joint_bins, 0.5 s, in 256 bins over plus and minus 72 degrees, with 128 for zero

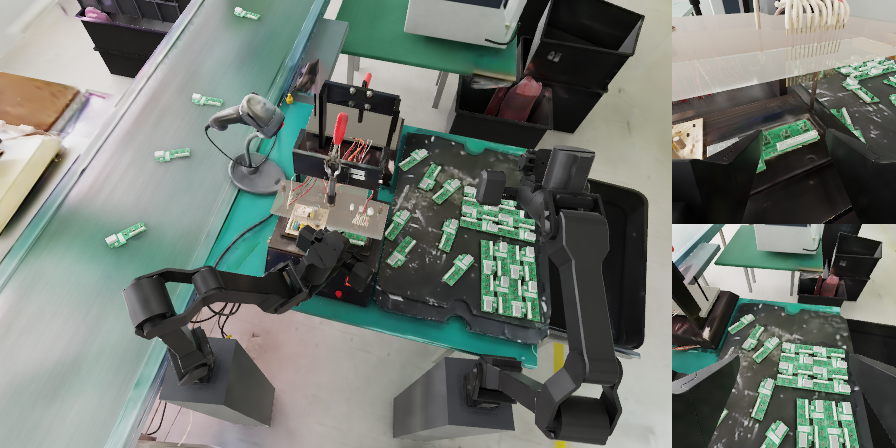R joints -1 69 75 -43 1 0, 352 -322 301, 80 -3 -60, -3 -100 1, 86. L joints -56 94 34 35 -22 -8, 288 -4 106, 78 -50 -37, -54 -84 -1, 51. Camera -142 12 942, 50 2 -87, 8 -100 2

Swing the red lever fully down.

128 128 128 128 128 128 255 122 86 99 114 126 126 150
